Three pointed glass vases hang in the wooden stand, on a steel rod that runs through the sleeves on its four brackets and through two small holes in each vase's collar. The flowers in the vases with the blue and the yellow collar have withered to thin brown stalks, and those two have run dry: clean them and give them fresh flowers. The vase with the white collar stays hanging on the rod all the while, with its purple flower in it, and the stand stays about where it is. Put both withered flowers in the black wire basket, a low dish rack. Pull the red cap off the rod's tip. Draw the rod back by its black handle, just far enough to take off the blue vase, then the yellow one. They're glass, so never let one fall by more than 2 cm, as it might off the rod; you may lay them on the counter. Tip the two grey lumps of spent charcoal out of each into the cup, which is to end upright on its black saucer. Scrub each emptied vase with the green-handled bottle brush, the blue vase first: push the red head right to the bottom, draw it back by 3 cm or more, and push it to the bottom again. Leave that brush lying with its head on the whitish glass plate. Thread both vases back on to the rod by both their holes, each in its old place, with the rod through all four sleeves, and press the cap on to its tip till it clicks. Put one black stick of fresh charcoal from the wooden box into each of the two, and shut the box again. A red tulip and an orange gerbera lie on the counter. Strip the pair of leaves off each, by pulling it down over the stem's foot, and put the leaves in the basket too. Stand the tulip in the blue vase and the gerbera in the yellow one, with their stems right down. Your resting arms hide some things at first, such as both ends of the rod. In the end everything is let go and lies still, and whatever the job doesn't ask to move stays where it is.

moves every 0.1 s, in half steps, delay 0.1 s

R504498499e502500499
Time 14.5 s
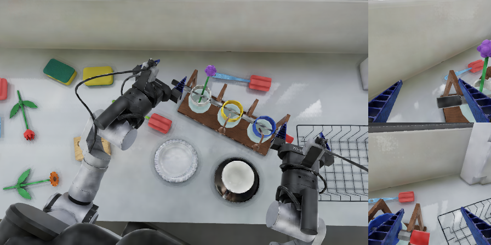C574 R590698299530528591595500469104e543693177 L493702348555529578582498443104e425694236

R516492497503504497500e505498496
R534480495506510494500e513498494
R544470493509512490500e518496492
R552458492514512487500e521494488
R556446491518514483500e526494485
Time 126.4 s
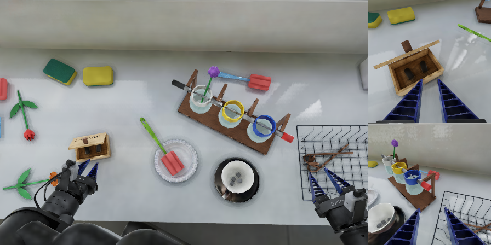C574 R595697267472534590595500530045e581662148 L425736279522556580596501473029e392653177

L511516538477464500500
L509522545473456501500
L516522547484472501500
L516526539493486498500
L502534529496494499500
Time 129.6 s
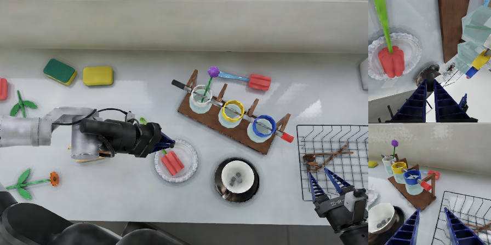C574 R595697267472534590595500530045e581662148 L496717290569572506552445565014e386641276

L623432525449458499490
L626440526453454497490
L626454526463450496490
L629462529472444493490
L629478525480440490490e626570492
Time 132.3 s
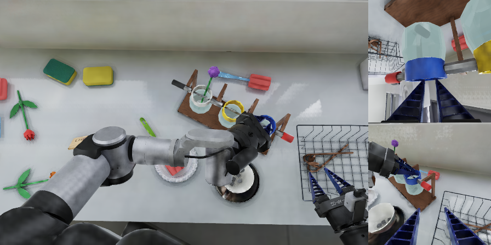C574 R595697267472534590595500530045e581662148 L567709305558567546443493582021e458670273

hold
hold
hold
L486476490
L471452478
L430462486513526500500
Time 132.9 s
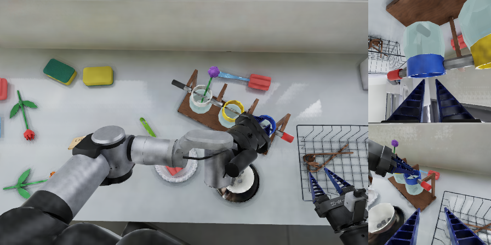C574 R595697267472534590595500530045e581662148 L565706304558567547443492582021e454670274

L391482498528548503500
L365510513536556507507
L374516502537564504507e307462516
L363530509542558511500e324446498
L367532502543554513500
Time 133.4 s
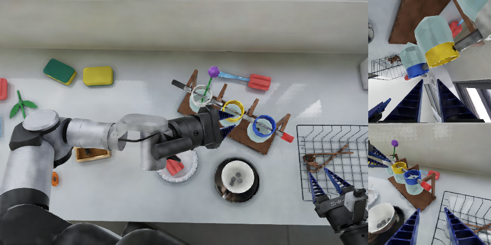C574 R595697267472534590595500530045e581662148 L536704305575557533487463592027e416664282

L370538492550548515500
L369546488555542519500
L374554472557538523500
L374552474560532521500
L378554464560526521500e415512400
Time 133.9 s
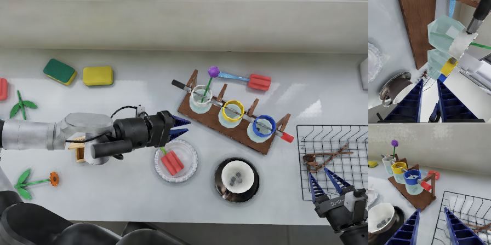C574 R595697267472534590595500530045e581662148 L506712303578555529527427563027e388648276

L376556465564522525500e422520379
L377552462559518530500
L372550462557516535500
L372542460553514543500
L367540459551508550500
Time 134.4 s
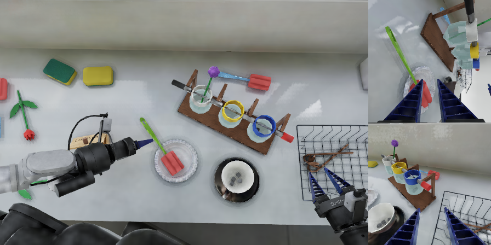C574 R595697267472534590595500530045e581662148 L471726293571553546561420498027e369649245

L374530459548504560500e476468400
L370528454544498565500
L374520455541496564500
L373522451540494567500
L401518460531494553500
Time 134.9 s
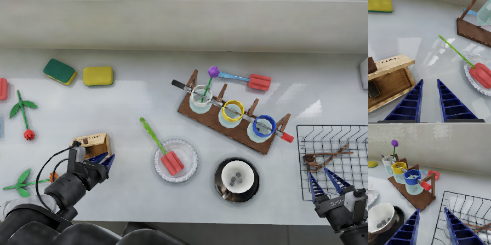C574 R595697267472534590595500530045e581662148 L437733283539558571592475470027e365643221

L428516468521494537500
L462508483511498519500
L486508490500500506500
L496502499
hold
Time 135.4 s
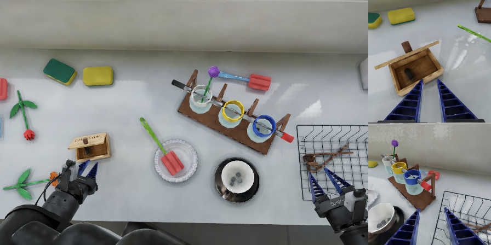C574 R595697267472534590595500530045e581662148 L426735278524555580596501471027e367646209

L486508509492480501500
L474514517485458501500
L474512530482440498500
L468518535478430497500
L478520541484444497500
L483524542489462498500
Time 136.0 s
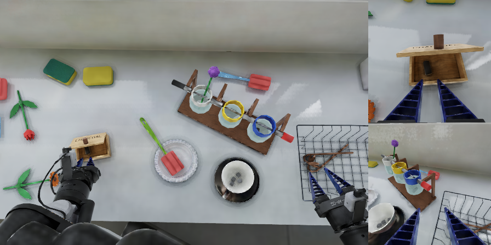C574 R595697267472534590595500530045e581662148 L417740282490568573599500513027e373658207

L481532538494480500500
L486534539e517526513
L491524518500500500473e511512501
L495508504500500500473
L496502499501500502487
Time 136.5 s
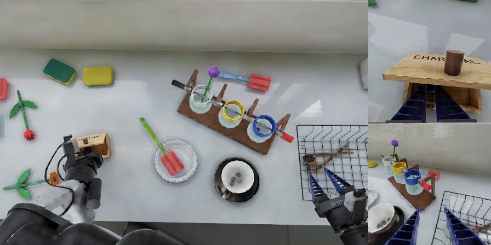C574 R595697267472534590595500530045e581662148 L415747291479571567596500530014e379669211

L496502499501500502487
L497502499498500501487
hold
hold
hold
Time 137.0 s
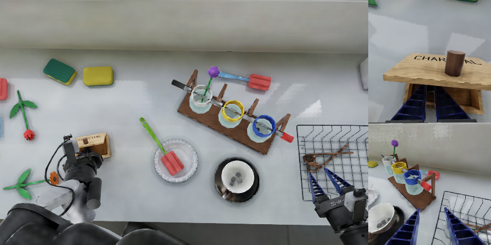C574 R595697267472534590595500530045e581662148 L414747291479571567596501530014e379669211

hold
L502478487
L506456475
L523448462508522499490
L535452454516546499490
L540472450516562499490
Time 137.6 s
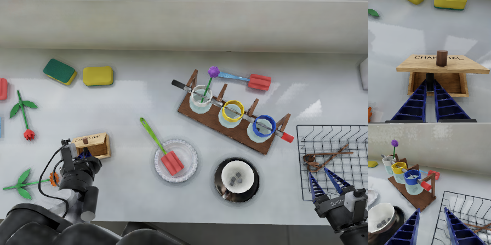C574 R595697267472534590595500530045e581662148 L418738286487567573598499518014e375661208

L543484460518572498490
L562486478493554468490e457408536
L583482495463536443490e460420580
L608456530452514428490
L609458539438496426490
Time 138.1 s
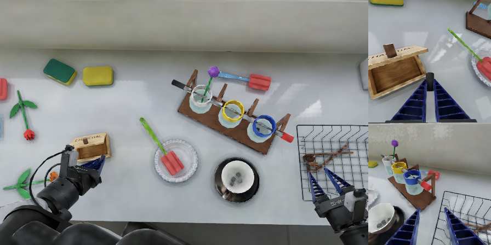C574 R595697267472534590595500530045e581662148 L436732280541566563591464478014e365639217

L620446554442480436490
L614448560442468448490
L621444557444464456490
L618444561445458464490
L619440562446454468490
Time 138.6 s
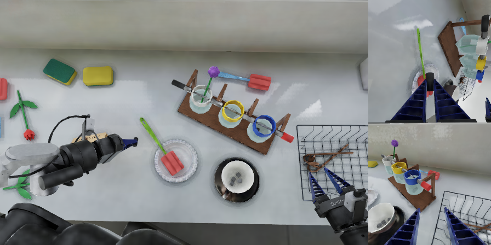C574 R595697267472534590595500530045e581662148 L466720294562567541556426536014e368636250

L619438562448454472490e554556577
L619438562448452472490
L618436565448450472490
L621444562450448471490
L624448559452444470490
